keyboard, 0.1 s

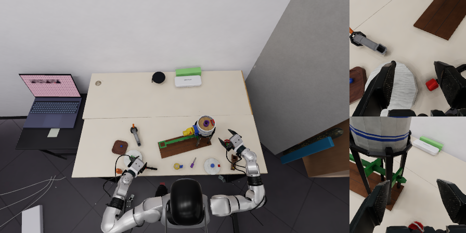R 265 919 332, -55 28 79, 77 -20 61, 69. L -206 1029 216, 33 58 74, 79 26 -56, 54. Camera 1116, -1 90 44, 100 1 0

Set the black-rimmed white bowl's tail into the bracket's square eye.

L> a12 f1 s1 k3 q1 l2
